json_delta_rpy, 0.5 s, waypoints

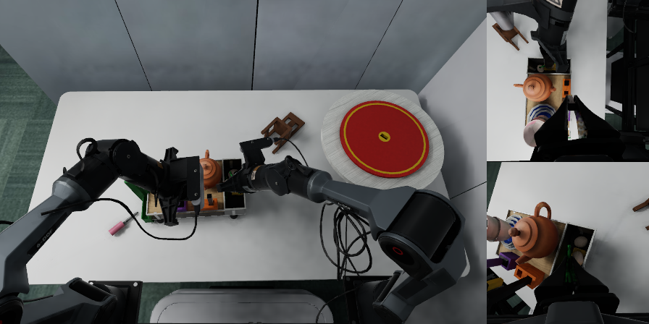R 285 19 92, 27 44 -85, 37 -87 -33, 5. L 215 116 192, 0 -43 -90, -100 -8 3, 10. Camera 2 12 837, 41 -2 -91, -1 -100 1

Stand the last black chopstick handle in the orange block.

{"right": {"position": {"x": 0.0, "y": 4.0, "z": 2.0}, "rotation": {"roll": 0.7, "pitch": -0.1, "yaw": -0.4}, "grip": 0.18}, "left": {"position": {"x": 7.9, "y": -6.1, "z": -8.0}, "rotation": {"roll": 1.0, "pitch": -1.7, "yaw": -1.7}, "grip": 0.00}}
